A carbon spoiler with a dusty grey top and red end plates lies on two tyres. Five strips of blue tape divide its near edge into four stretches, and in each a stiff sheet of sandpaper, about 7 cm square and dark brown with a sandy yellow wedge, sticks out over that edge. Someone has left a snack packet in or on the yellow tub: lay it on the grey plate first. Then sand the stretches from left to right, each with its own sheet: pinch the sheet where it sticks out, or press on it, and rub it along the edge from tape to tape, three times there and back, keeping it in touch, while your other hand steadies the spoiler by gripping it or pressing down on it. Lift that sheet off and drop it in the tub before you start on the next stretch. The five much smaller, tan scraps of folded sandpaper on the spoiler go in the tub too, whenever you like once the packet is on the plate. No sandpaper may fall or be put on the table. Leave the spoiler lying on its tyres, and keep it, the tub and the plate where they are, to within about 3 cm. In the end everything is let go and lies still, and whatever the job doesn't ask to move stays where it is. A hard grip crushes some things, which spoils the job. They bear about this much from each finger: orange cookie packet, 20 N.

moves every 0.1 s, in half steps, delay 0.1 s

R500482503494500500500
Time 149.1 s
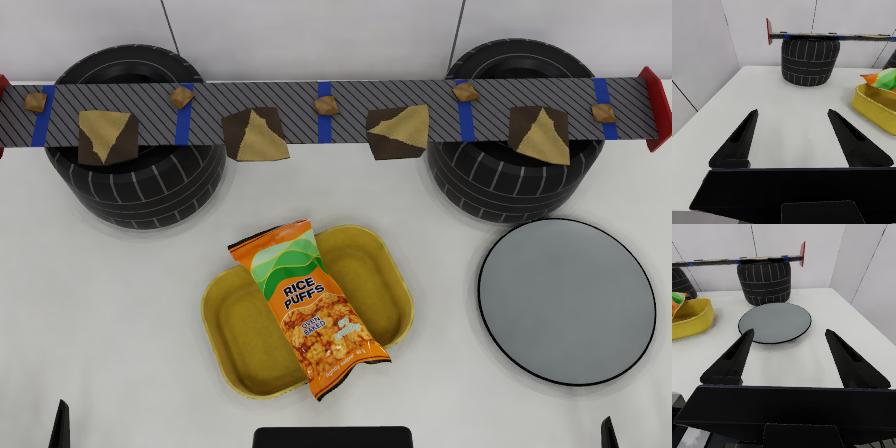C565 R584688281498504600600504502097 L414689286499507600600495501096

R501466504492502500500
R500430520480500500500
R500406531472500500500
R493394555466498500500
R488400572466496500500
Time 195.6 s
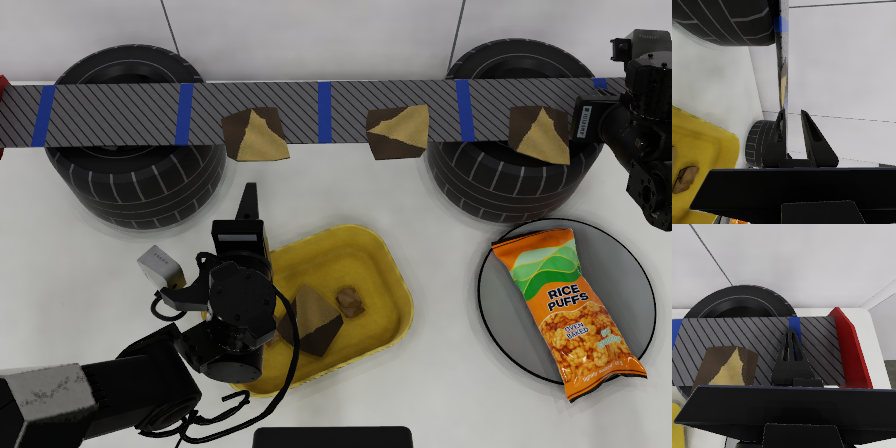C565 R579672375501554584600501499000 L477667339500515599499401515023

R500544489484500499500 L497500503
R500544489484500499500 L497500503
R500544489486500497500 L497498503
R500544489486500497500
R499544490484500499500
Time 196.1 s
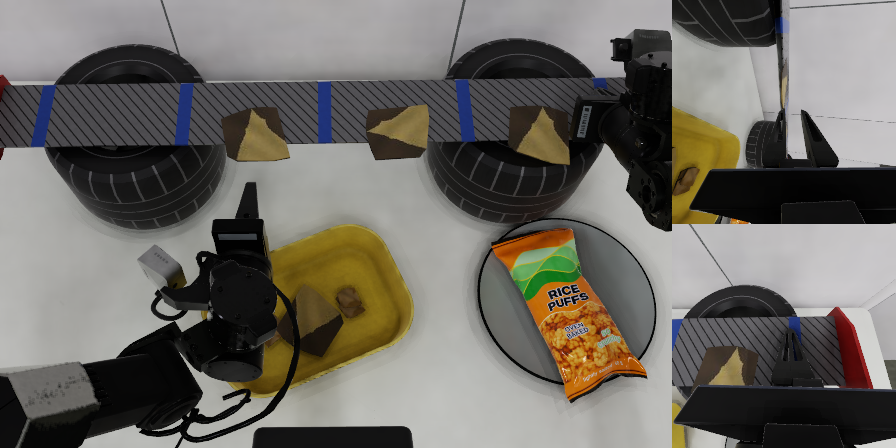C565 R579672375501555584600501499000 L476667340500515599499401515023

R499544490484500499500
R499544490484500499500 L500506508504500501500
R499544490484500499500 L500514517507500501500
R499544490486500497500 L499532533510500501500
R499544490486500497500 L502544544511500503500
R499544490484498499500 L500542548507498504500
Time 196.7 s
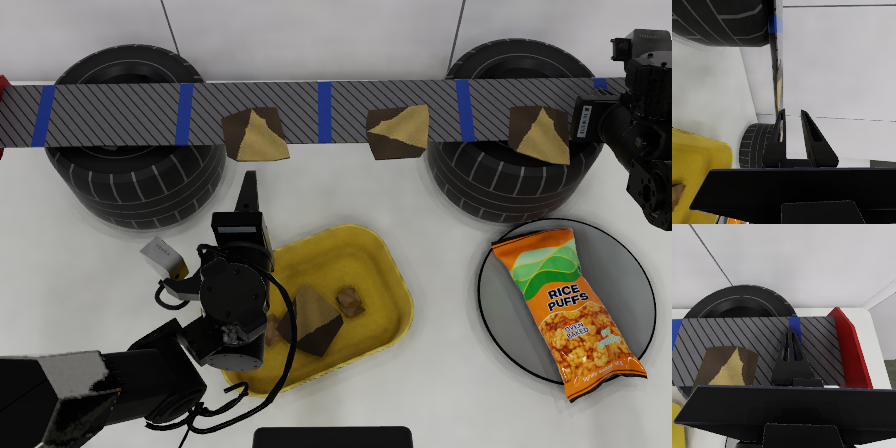C565 R579672375501555584600501499000 L476667344500507600497400507023

R500544489484500499500 L502536547501500507500
R500544489486500497500 L500520542
R499544490486500497500 L499510541
R499544490486500500500 L500504531
R497544489484498499500 L499506521
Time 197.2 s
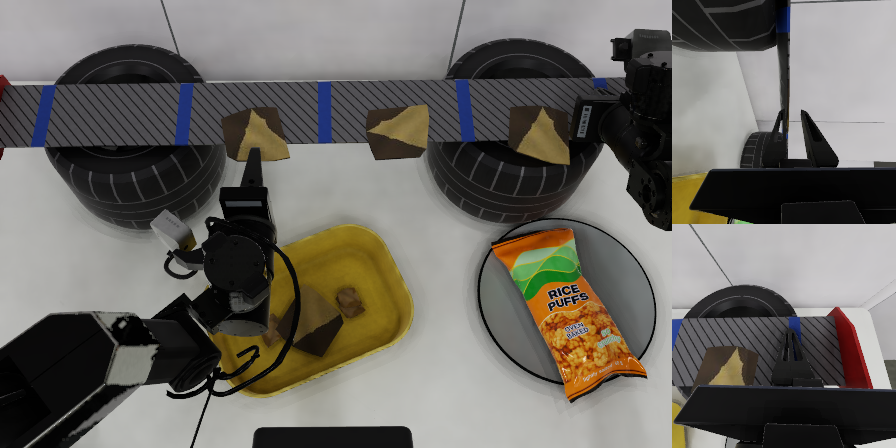C565 R579672375501555584600501499000 L476672354500504600499400504023

R500544489486500497500 L501510510504500501476
R500544489486500497500 L501514504510500501476
R499544490484500499500 L501514499507500501490
R499544490484500499500 L501512499
R499544490486500497500
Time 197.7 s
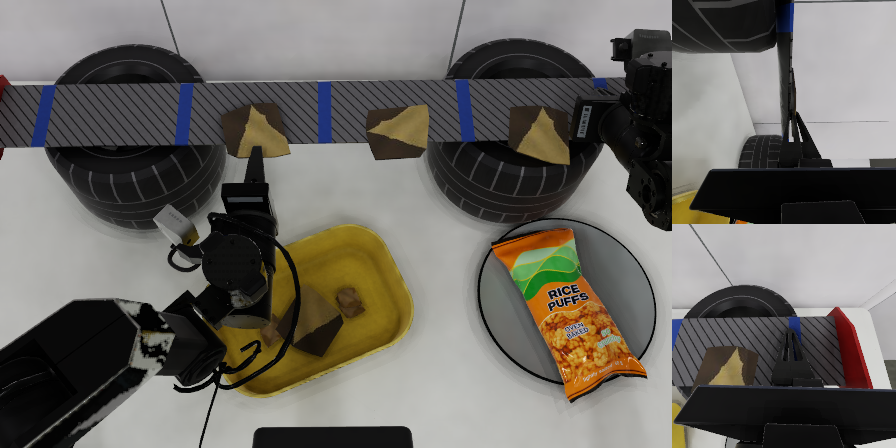C565 R579672375501555584600501499000 L476673356500499600499400499000

R499544490486500497500
R499544490484498499500
R500544489484498499500
R500544489486500497500
R500544489486500497500
R500544489486500497500
R499544490484500499500
R497544489484500499500 L521514496
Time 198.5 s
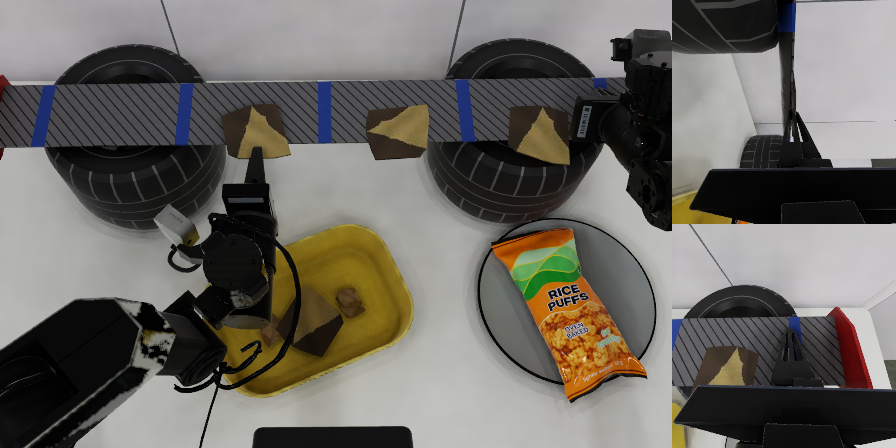C565 R579672375501555584600501499000 L476673356500499600499400499000

R499544490486500497500 L544526493
R499544490486498497500 L581526495
R500544489484498499500 L605520499
R499544490486500500500 L599518499497504503500
R500544489486500497500 L578518498
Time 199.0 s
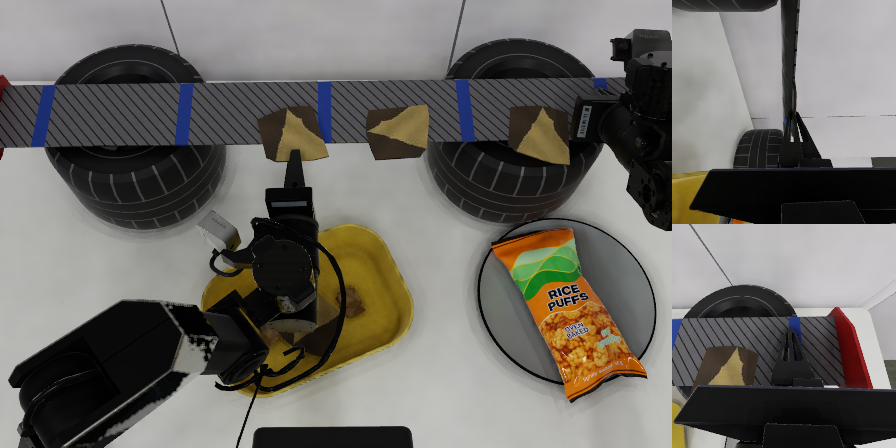C565 R579672375501555584600501499000 L490673356498498600498400498000

R500544489486500497500 L508516500
R500544489484500499500 L456518499
R499544490484500499500 L395516498
R499544490486500497500 L353514501496494504500
R500544489486500497500 L330514504496490504500
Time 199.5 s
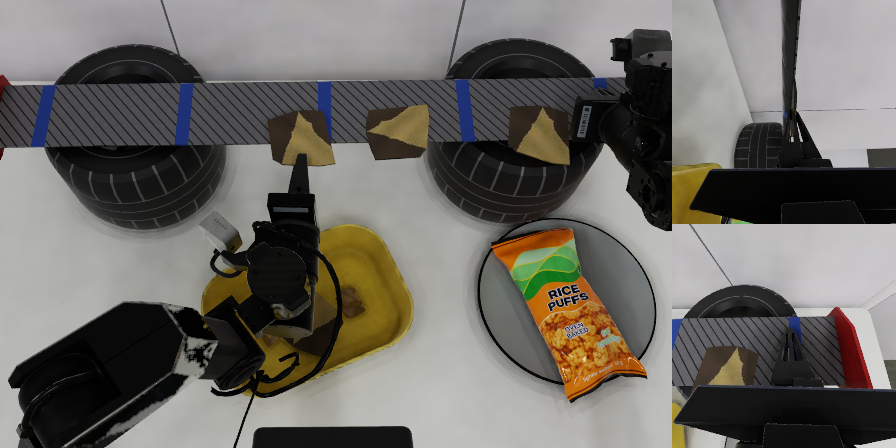C565 R579672375501555584600501499000 L486673355504497600498400497000

R499544490484500499500 L332514502494490503500
R497544489484500499500 L359514501494492503500
R497544489484498499500 L383514499494492503500
R499544490486500500500 L463516500494492503500
R500544489486500497500 L530516501494492503500
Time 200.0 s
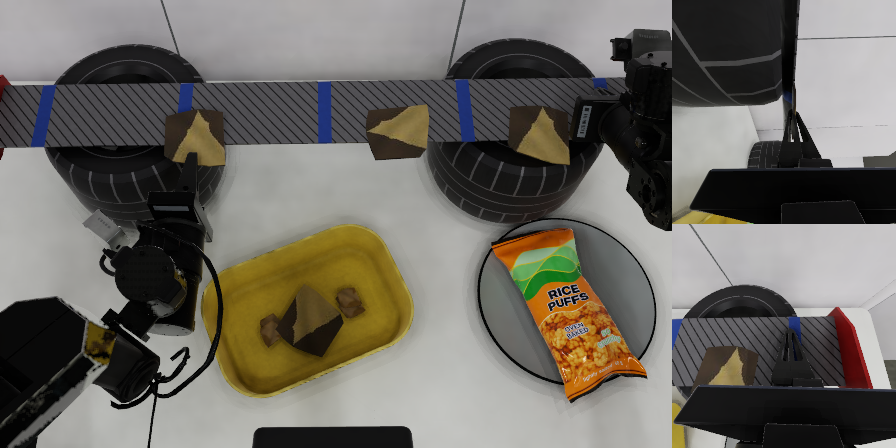C565 R579672375501555584600501499000 L457673355503497600499400497000

R500544489486500497500 L603516501
R499544490484500499500 L646518501496506501500
R497544489484500499500 L663518501496508501500
R499544490486500497500 L661520502497506503500
R499544490484498499500 L636520502497506503500
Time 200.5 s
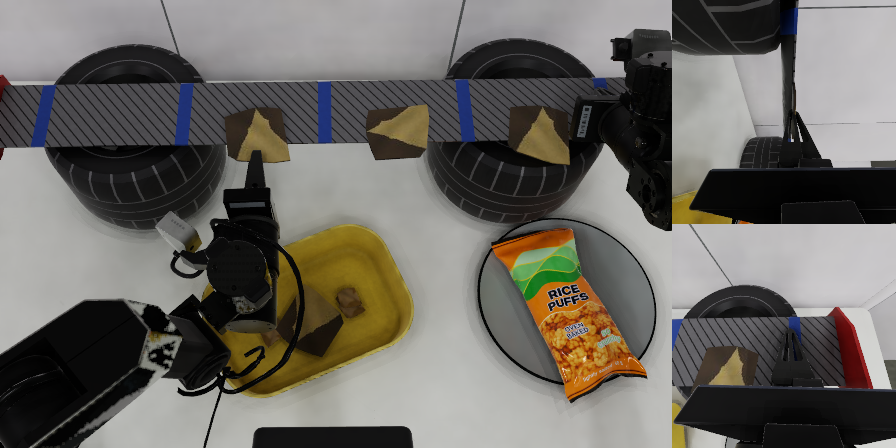C565 R579672375501555584600501499000 L480673356497498600498400498000

R500544489484498499500 L607520499
R500544489486500497500 L525516500
R500544489486500497500 L463518497
R500544489484500499500 L397516499
R500544489484500499500 L354514502497494503500
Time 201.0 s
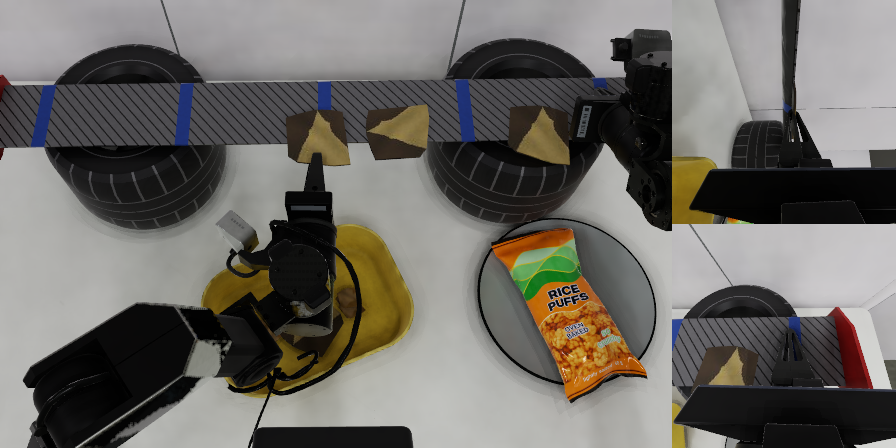C565 R579672375501555584600501499000 L492673355504497600497400498000

R500544489486500497500 L332514505496490504500
R500544489486500497500 L332514502496490504500
R499544490484500499500 L357514499494492503500
R497544489484500499500 L383514499494492503500
R497544489484498499500 L463514500494492503500
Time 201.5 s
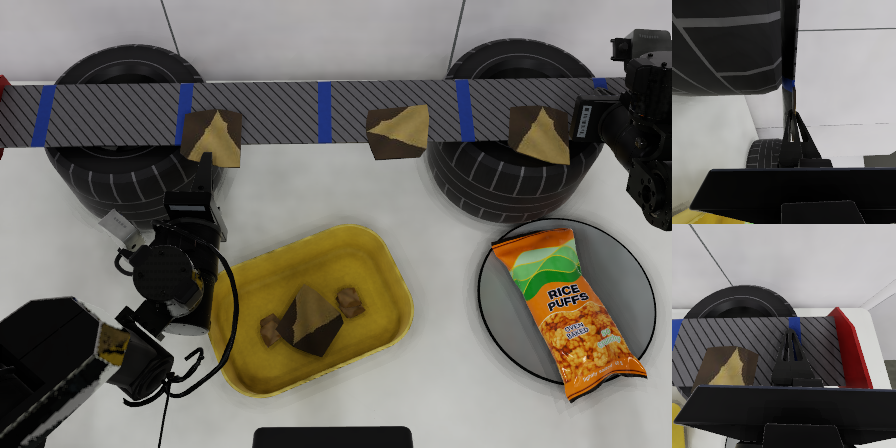C565 R579672375501555584600501499000 L459673355503497600499400497000

R500544489484498499500 L530516501496492501500
R500544489486500497500 L603516501
R500544489486500497500 L646518501496506501500
R500544489484500499500 L664518502494508503500
R500544489484500499500 L663518501497506503500
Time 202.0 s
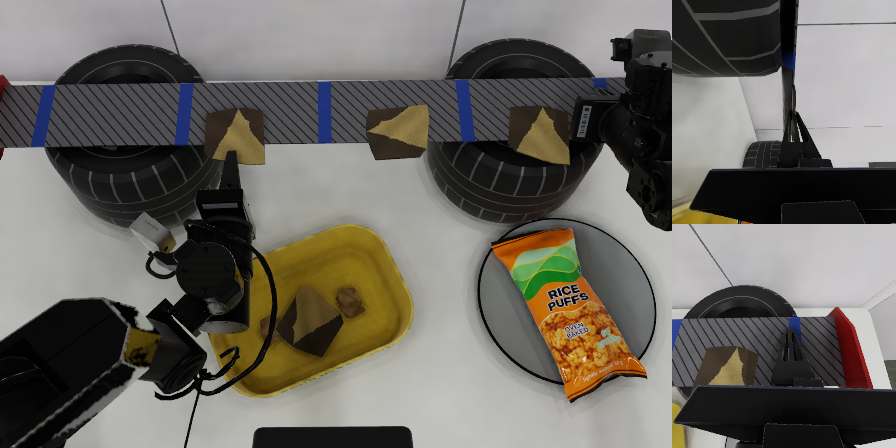C565 R579672375501554584600501499000 L472673355497498600499400498000

R500544489484500499500 L636518499497506503500
R500544489486500497500 L607522499
R500544489486500497500 L527518501
R499544487484500499500 L462518499
R497544489484500499500 L397516499
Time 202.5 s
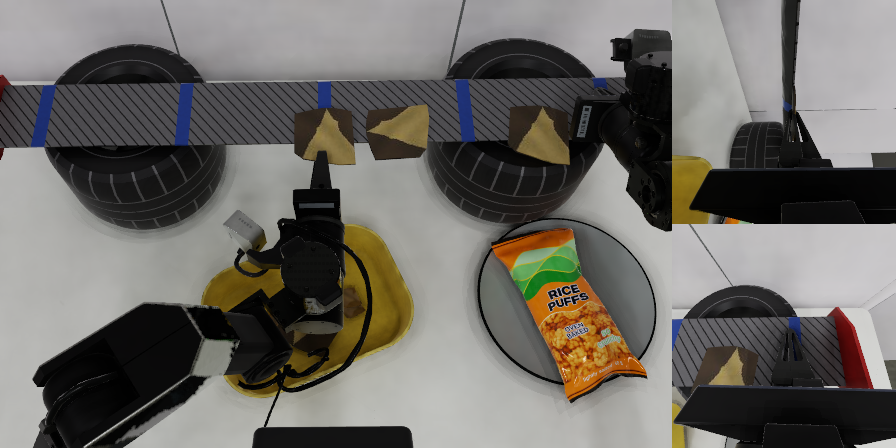C565 R579672375501554584600501499000 L494673355501498600498400498000

R497544489484498499500 L354514502497494503500
R499544487484498499500 L333514504496490504500
R500544489486500497500 L332514502496490504500
R500544489484500499500 L356514501494490503500
R500544489484500499500 L381514501494492503500
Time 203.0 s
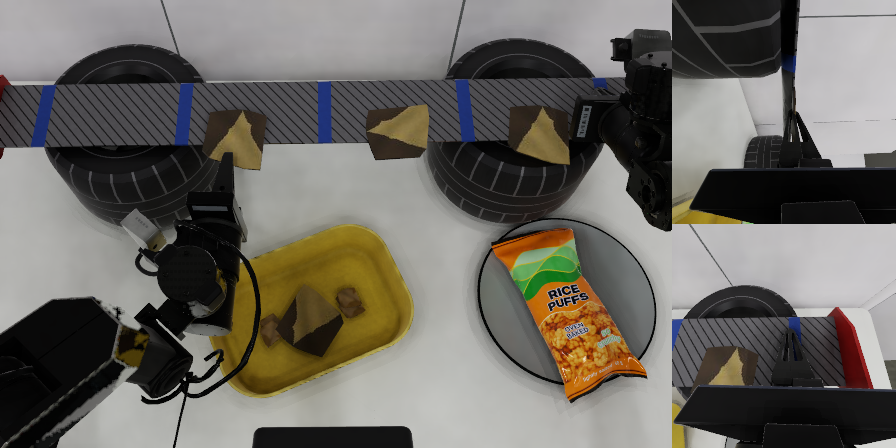C565 R579672375501554584600501499000 L465673355503497600499400497000

R500544489484500499500 L463514500496494501500
R500544489484500499500 L528514500496492501500
R500544489486500497500 L600516501
R500544489484500499500 L641518502496506501500
R499544487484500499500 L657518501496508501500
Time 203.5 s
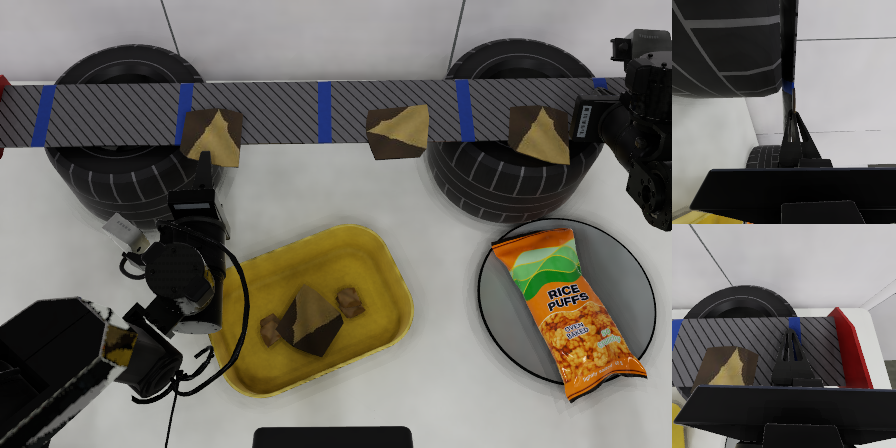C565 R579672375501554584600501499000 L465673355496498600499400498000

R500544489484500499500 L654518501497506503500
R500544489484500499500 L630520499497506503500
R500544489484500499500 L605520499
R500544489484500499500 L558516501
R500544489484500499500 L528518500
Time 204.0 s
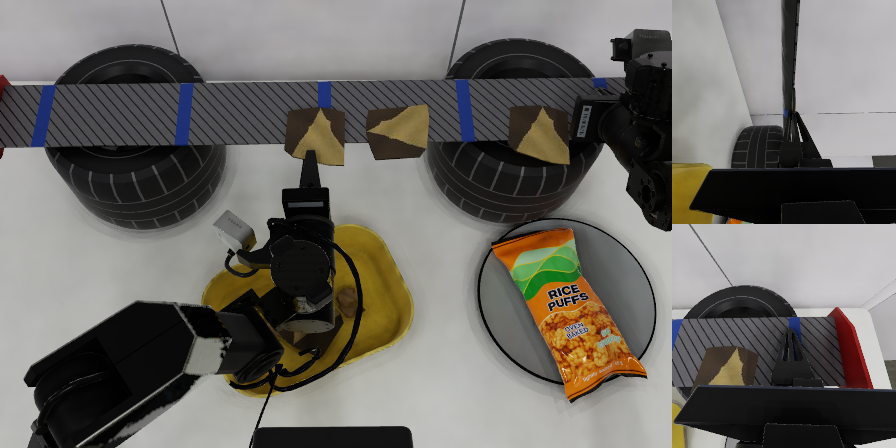C565 R579672375501554584600501499000 L493673356498498600498400498000

R500544489484500499500 L507496499
R500544489486500497500 L506474497
R500544489486500497500 L506462489
R499544487484500499500 L504454482
R499544487484500499500 L503466486
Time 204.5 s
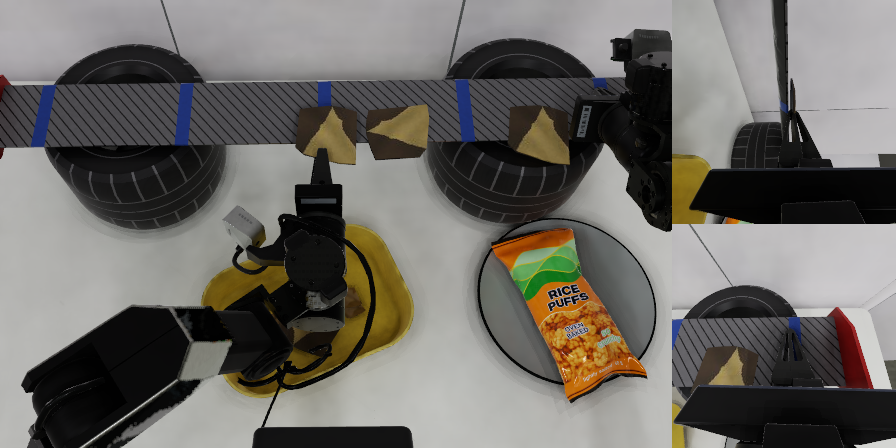C565 R579672375501554584600501499000 L495671355500500600501400500000

R499544487484500499500 L501482493
R499544487484500499500 L501496499
R499544487484500499500
R499544487484500499500
R499544487484500499500
R499544487484498499500
R499544487484500499500
R500544489484500499500
R500544489484500499500
R499526484486502500500 L497498483
R497510483487502501500 L496496465
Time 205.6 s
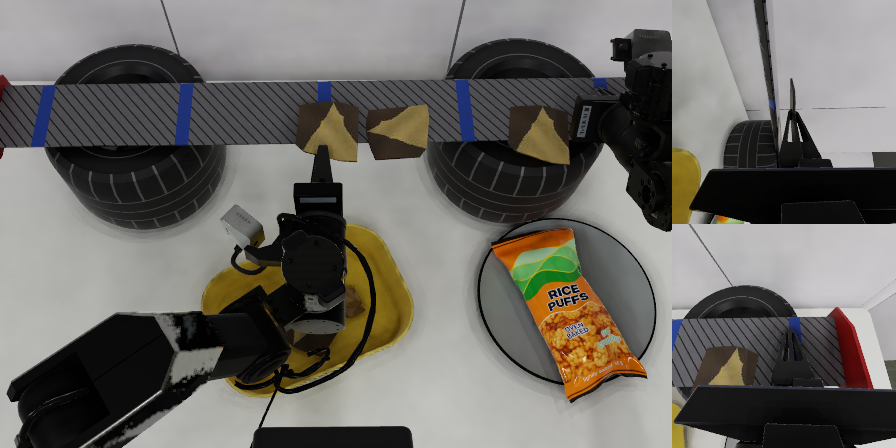C565 R579672375501555584600501498000 L496667353500500600500400500000

R486480463494510514523 L491496427492508500500
R476450448503518525523 L485492398484516499500
R460436424514524537515 L473496383472530500500
R447424414529528545500 L461504383462538502500
R434426407536526549500 L450520394459542504500
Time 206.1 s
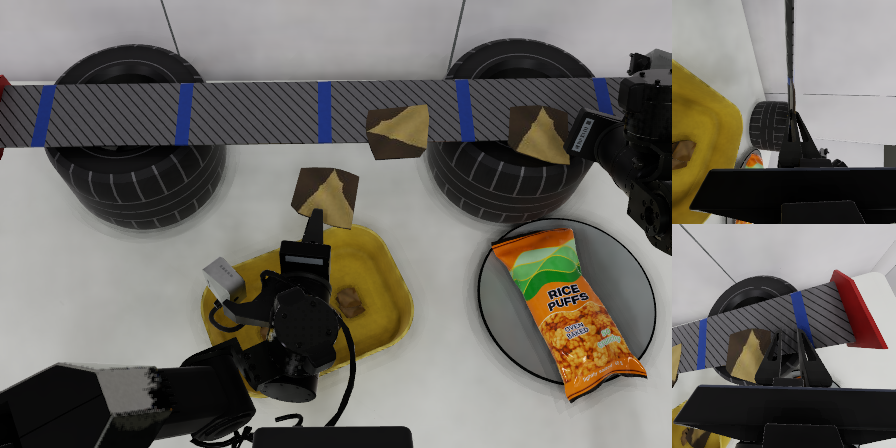C565 R575670363502558581595524480023 L493673333514518597504402517000

R427434406537524551500 L446532404458544506500
R413454417534520554500 L450554425460538512500
R401464430533518555500 L460566444465536513500
R389480450531514556500 L472568469475526511500
R381490464533512558500 L479562485483516511500
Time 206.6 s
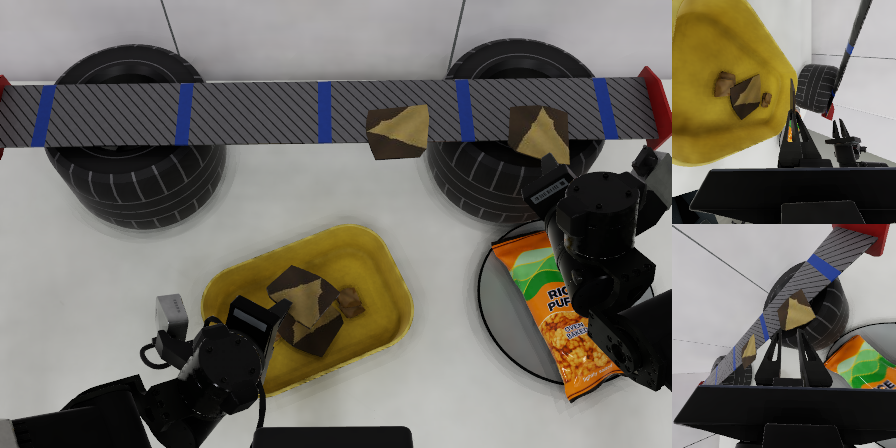C565 R557663344503539592565570469023 L485686313543552574525414545000

R377502477530510558500 L490544493490508507500
R374512485529508559500 L493528499494502503500
R381512492527506558500 L497512500499502501532
R387512495526504556500 L496502501499500501532
R417502496520502542500 L497496503500500500521
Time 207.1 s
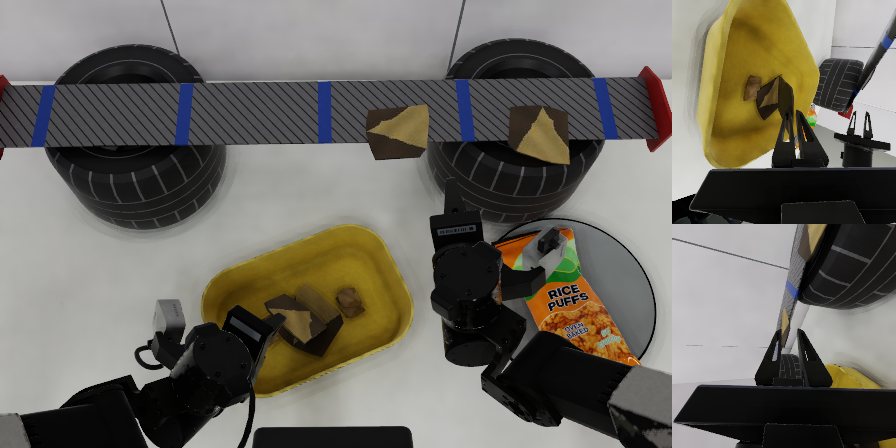C565 R529669341501518598518597482023 L483694311545558568531419549018

R441496495513498530500 L499492501500500500505
R473480496511500520500 L493476499
R489472497509500511500 L489462494501502501500
R497470497507500510500 L470432507510508513500
R497470497507500507500 L452410520517512525500
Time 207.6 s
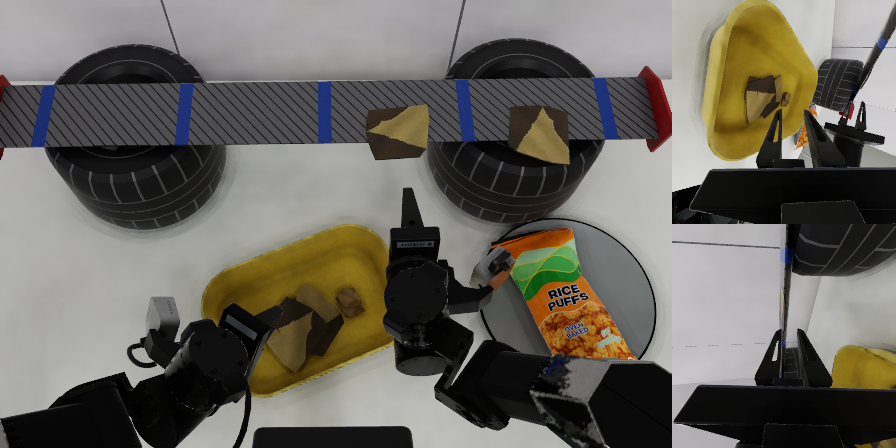C565 R520674341499514599504599486023 L482692311544560567534420549031

R497470497507500507500 L432402551524516532468
R497468497509500508500 L421410574527520541468
R497474497506500506500 L411426592526518545483
R499486499 L411438598523518548500
R499492499 L410452605520516551500
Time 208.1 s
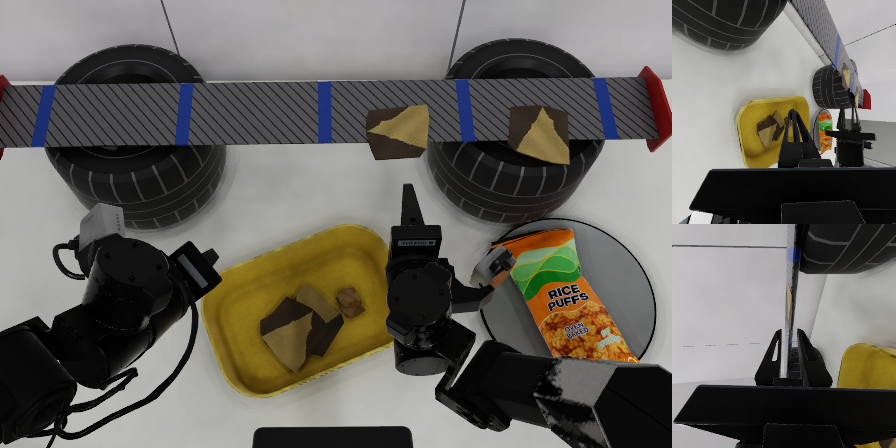C565 R519670340499511599501599489023 L465670325535559572573435518000

L413462608517518551500
L419474614514518551500
L420484618513518552500
L428502621509518551500
L436516619506516548500
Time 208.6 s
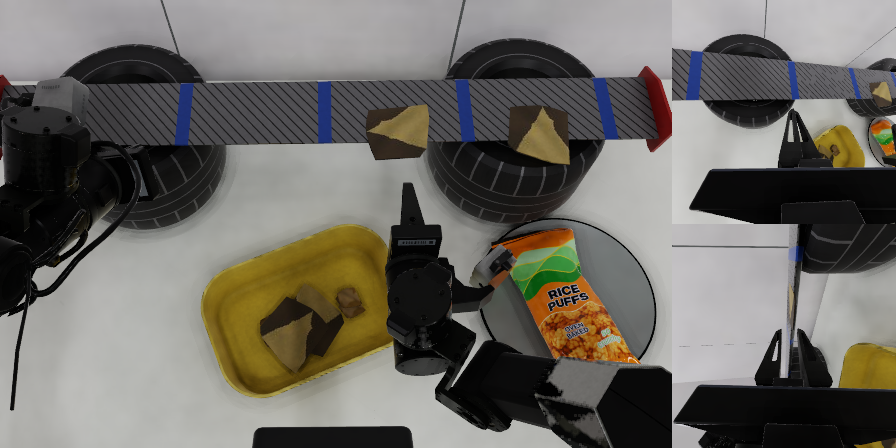C565 R519670340499511599501599489023 L445660351521559578597477491000

L452536599500510534500
L465550581497506520500
L480554551497504508500
L489552531
L496552510
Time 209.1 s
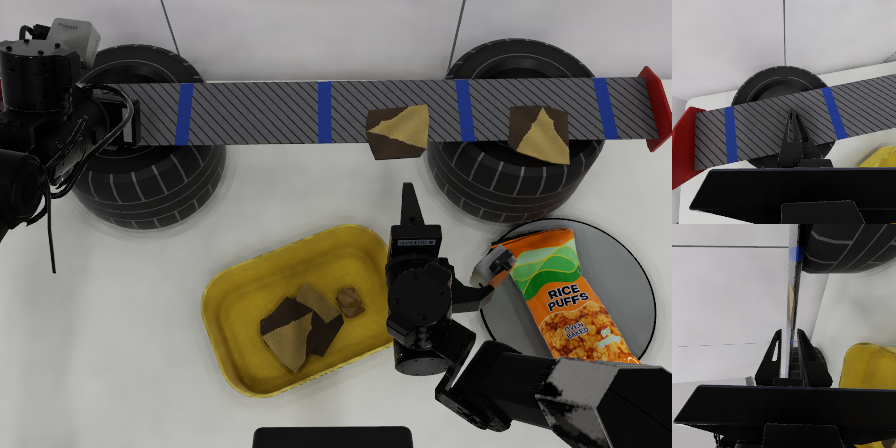C565 R519670340499511599501599489023 L437667371514561578599499483000

L497548503
L497546500
L497542500
L497544494
L496548490492500503500
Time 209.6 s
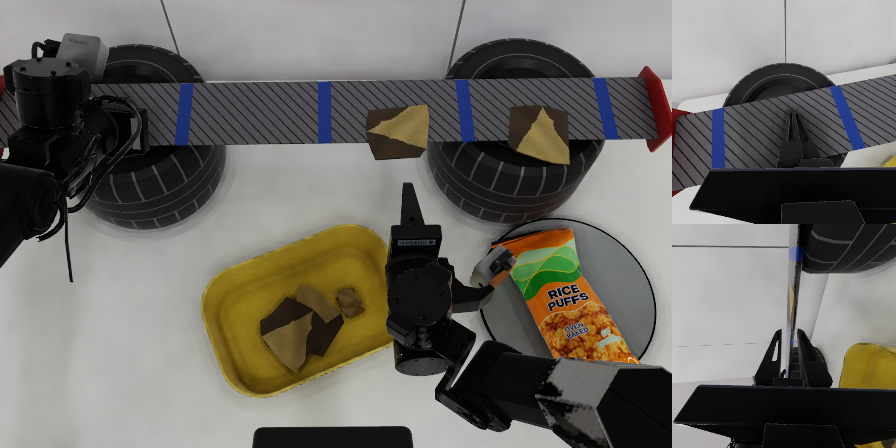C565 R519670340499511599501599489023 L437673373515556581599499483000

L496548490489500503500
L496546490486500503500
L496546490483500503500
L497546489483500503500
L496546490486500503500
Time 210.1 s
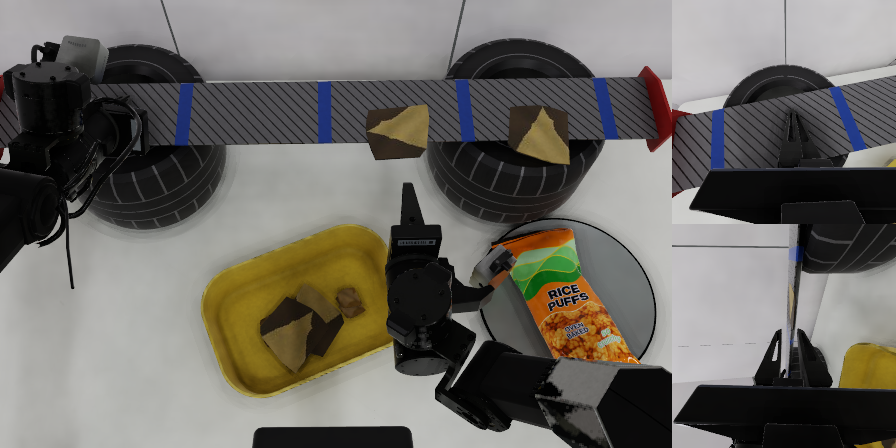C565 R519670340499511599501599489023 L437673373515555582598499483000

L496546490486500503500
L496546490486500503500
L497546489486500503500
R500506508501500501500 L496546490486500503500
R500508520504500501500 L494546489486500503500
R500514537506500500500 L494546489486500503500
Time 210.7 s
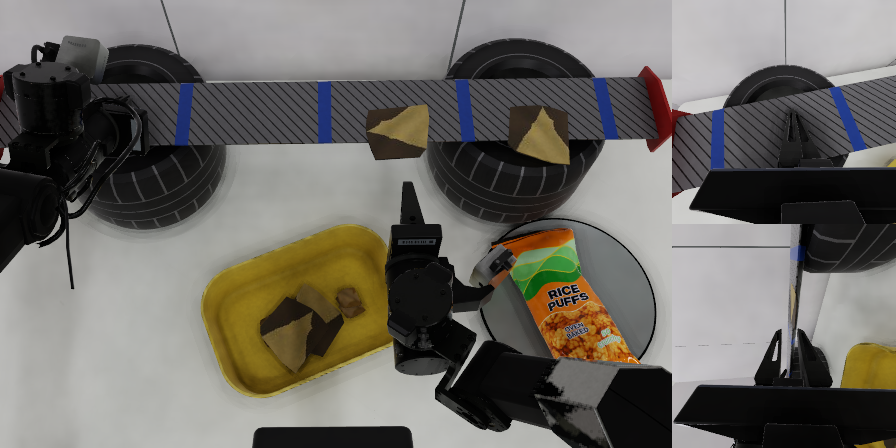C565 R519669341499509600500600491023 L437673373515555582598499483000

R500524548507500499500 L496546490484500501500
R503520551 L497546489484500501500
R502514549 L496546490484500504500
R503504545 L496546490484500504500
R502502541 L496546490484500501500
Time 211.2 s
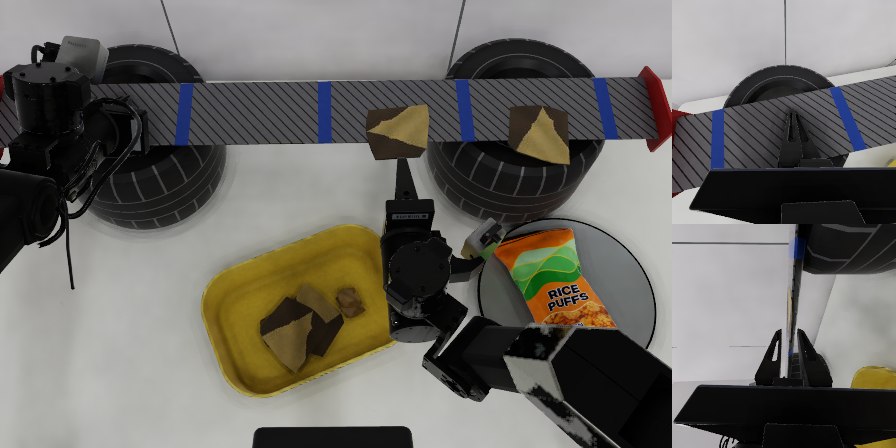C565 R518672351498505600501600495023 L437673373515555582598500483000

R503504531 L496546490484500501500
R503508523 L496546490486500503500
R503508511506500500478 L496546490486500503500
R503510506511500500478 L497546489484500501500
R501510501507500499491 L497546489484500501500
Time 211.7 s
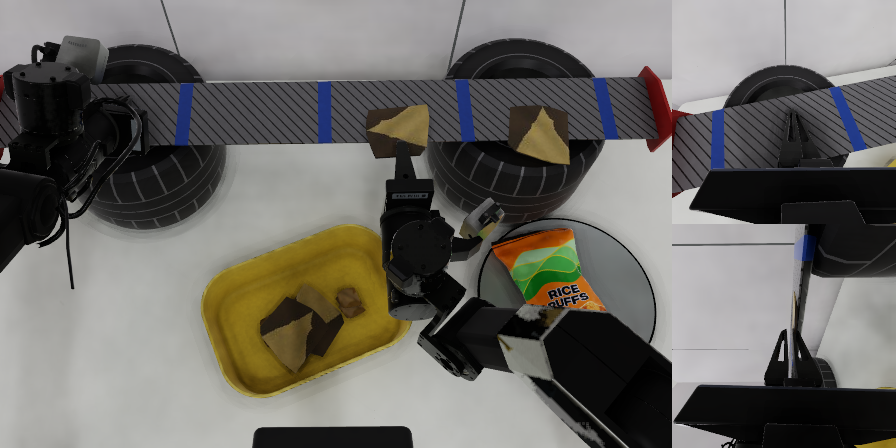C565 R519671356499501600500600498005 L437673373515555582598500483000

R501508501 L496546490486500503500
L496546490484500504500
L496546490484500501500
L497546489484500501500
L496546490486500503500
L496546490486500503500
L496546490486500503500
L497546489484500501500
L497546489484500501500
R476512496 L494546489486500503500
R452524492 L494546489486500503500
R409520492 L496546490484498501500
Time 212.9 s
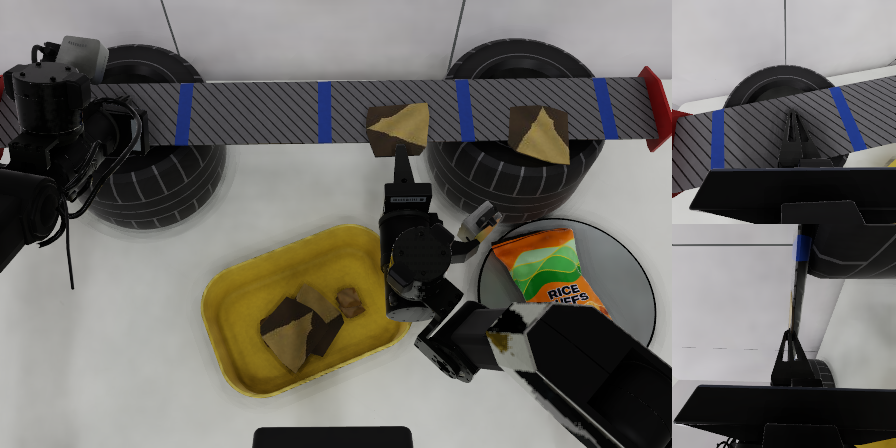C565 R517673356500499600500600501000 L437673373515555582598500483000

R380516494 L496546490483498503500
R388516493497494497500 L497546489484500504500
R414516493497496497500 L496546490486500503500
R484514496 L496544490486500503500
R540514497 L496544490486500503500
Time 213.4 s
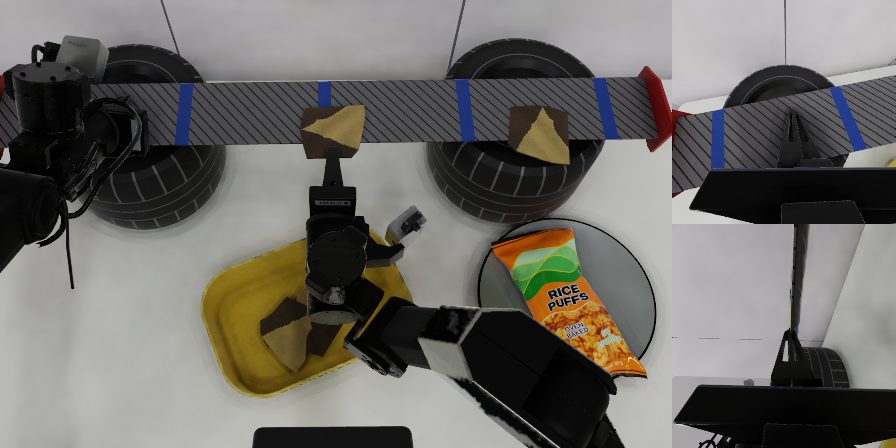C565 R498673356500498600499600502000 L437673373515555582598500483000

R600514498 L497544489486500503500
R640514504 L497544489486500503500
R658514505496506496500 L497544489484500501500
R657514503496506496500 L496544490484500501500
R633514502496506499500 L496544490486500503500
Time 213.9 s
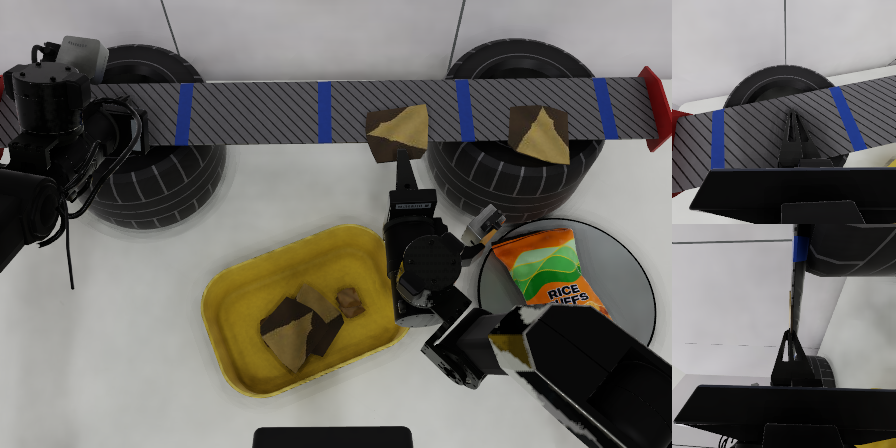C565 R522673355495498600499600502000 L437673373515555582598500483000

R607514502496506499500 L496544490486498503500
R527514501494504497500 L496544490486498503500
R462514499494504497500 L497544489486500503500
R393514498 L496544490486500503500
R354516496 L496544490484500501500
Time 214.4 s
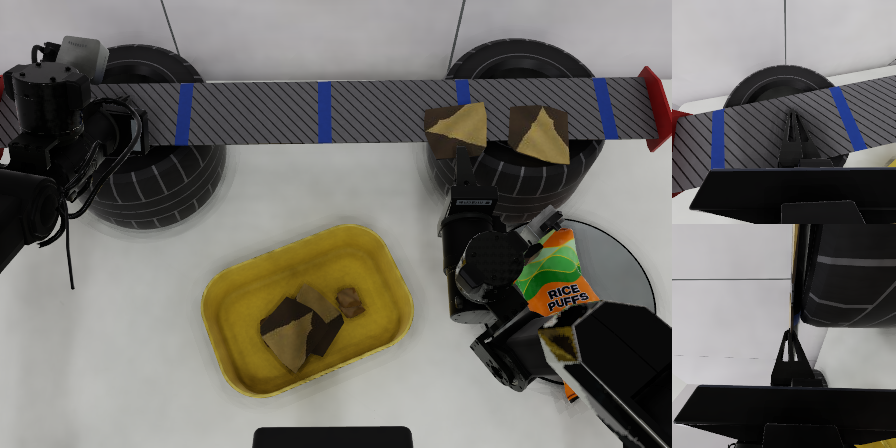C565 R534673356501498600499600502000 L437673373515555582598500482000

R336516495497494497500 L497544489484500501500
R337516494497494497500 L496544490486498503500
R363516494497494497500 L496544490486498503500
R390514492497494497500 L497544489486500503500
R469514495 L496544490486500503500
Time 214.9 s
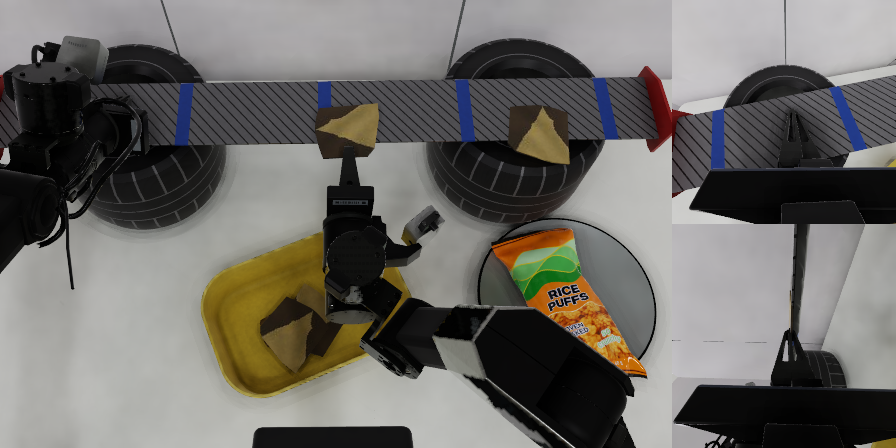C565 R501673356501499600499600501000 L437673373515555582598500482000

R535514496 L496544490484500501500
R600514498 L496544490484500501500
R640514504497504497500 L496544490486498503500
R658514505497506497500 L496544490486498503500
R657514503496506496500 L497544489486500503500
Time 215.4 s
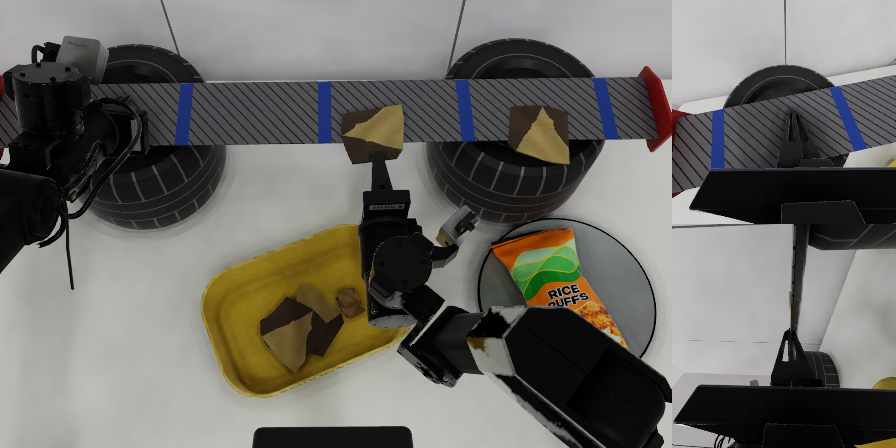C565 R515673355495498600498600502000 L437673373515555582598500482000

R633514502496506496500 L496544490486500503500
R607514502494506497500 L496544490484500501500
R527514501496504499500 L497544489484500501500
R463514500496506499500 L496544490486498503500
R393516498 L496544490486498503500
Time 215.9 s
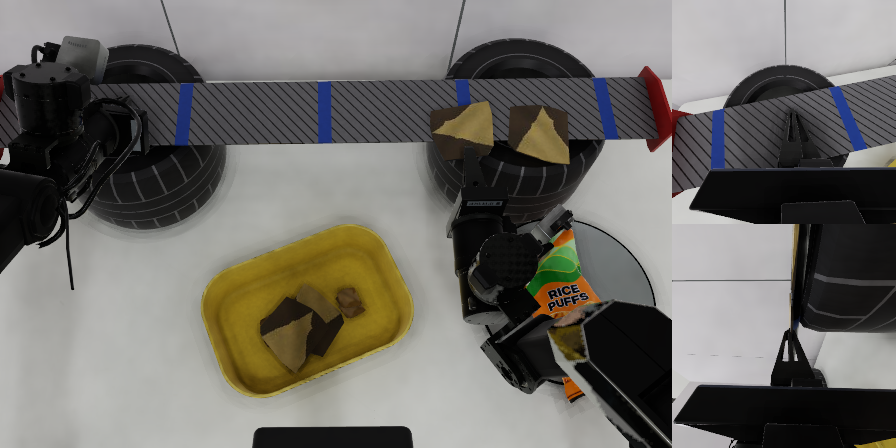C565 R538673356500498600499600502000 L437673373515555582598500483000

R350516495496494496500 L499544490484500501500
R335516494496492496500 L496544490486500503500
R337514494497494497500 L496544490486500503500
R364516495497494497500 L499544490484500501500
R391514493 L497544492484500501500
